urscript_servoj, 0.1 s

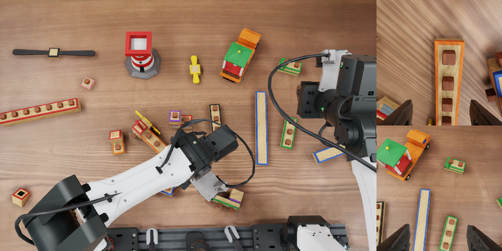R joints 0 65 70 -55 0 0, 305 -254 264, 64 -1 -77, -2 -100 0, 48. L joints -57 95 63 -55 -10 78, 186 18 76, 16 6 -99, -71 71 -7, 49. Camera 27 25 885, 31 -2 -95, -3 -100 1
servoj([-0.0025, 1.1357, 1.2175, -0.9531, 0.0017, 0.0020]) # right
rq_move(125) # right
servoj([-0.9980, 1.6632, 1.1035, -0.9668, -0.1670, 1.3670]) # left
rq_move(123) # left

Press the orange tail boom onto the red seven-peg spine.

rq_move(122) # right
servoj([-0.9795, 1.7230, 1.0682, -0.9212, -0.1685, 1.3758]) # left
rq_move(121) # left
